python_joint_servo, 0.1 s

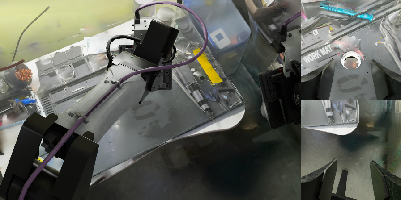R joints -2 70 63 -49 -9 -14, 285 -239 175, 55 15 -82, 26 -97 0, 59. L joints -33 123 90 -26 -15 -24, 435 4 35, 56 -5 -83, -9 -100 0, 64. Camera 53 35 806, 39 -4 -92, -11 -99 0
right.servo_j([-0.026, 1.221, 1.092, -0.860, -0.164, -0.241])
right.gripper.move(0.059)
left.servo_j([-0.583, 2.149, 1.577, -0.462, -0.270, -0.411])
left.gripper.move(0.064)

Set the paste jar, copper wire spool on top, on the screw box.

right.gripper.move(0.060)
left.servo_j([-0.587, 2.170, 1.560, -0.441, -0.298, -0.452])
left.gripper.move(0.065)
